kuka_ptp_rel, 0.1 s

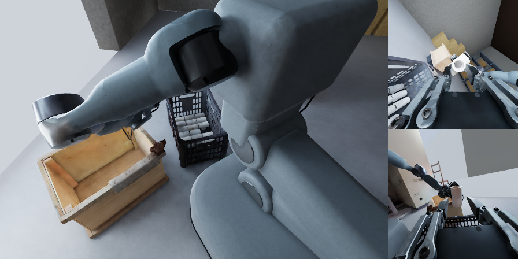R joints -35 38 -33 84 65 24 -55, 406 -35 393, 15 99 5, 98 -14 -15, 48. L joints 19 -35 61 -82 -107 2 62, 413 43 386, 21 -97 13, -53 0 85, 33. Camera -273 395 906, 56 -34 -75, -52 -85 -1

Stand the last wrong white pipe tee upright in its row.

R: PTP_REL {A1 0.00, A2 0.25, A3 -0.08, A4 -0.20, A5 -0.14, A6 0.05, A7 0.09}
R: GRIP(48.2)
L: PTP_REL {A1 0.01, A2 -0.16, A3 -0.04, A4 0.36, A5 -0.37, A6 0.67, A7 0.67}
L: GRIP(21.3)
